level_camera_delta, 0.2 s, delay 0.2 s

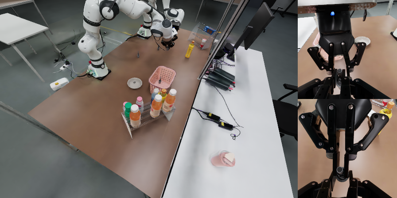R 247 627 1149, 24 82 52, 93 -5 -36, 32. L 252 589 1162, -33 57 -75, -89 8 45, 13. Camera 876, 6 81 59, 100 -7 0

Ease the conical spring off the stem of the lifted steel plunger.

R498501501506520514468 L500481501504495508487
